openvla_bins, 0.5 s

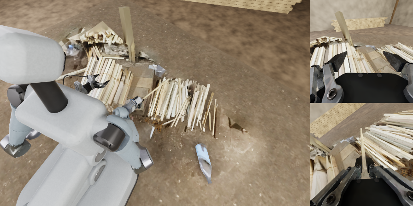R -97 -35 1272, 46 -36 81, 66 75 -4, 12. L -382 -196 1157, 51 -58 63, 85 47 -25, 101. Camera 1290, 0 -51 -86

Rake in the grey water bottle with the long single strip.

93 125 151 126 136 82 0 128 128 128 128 128 128 255
